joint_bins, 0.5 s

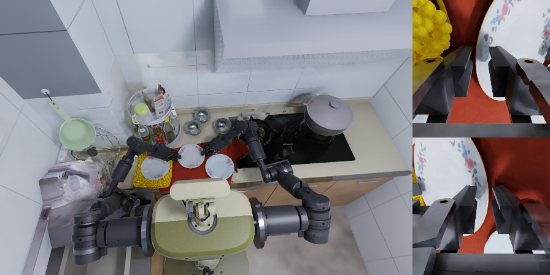R joints -49 94 80 -57 38 90 14, 508 -36 26, 1 58 -81, 0 -81 -58, 17. L joints -117 -88 122 -93 -39 88 -52, 493 136 26, 12 -56 -82, 17 -80 57, 17. Camera -171 -4 1278, 54 -3 -84, -7 -100 -1

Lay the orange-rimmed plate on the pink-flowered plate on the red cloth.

127 129 127 127 126 127 129 0 127 128 129 129 128 128 128 0
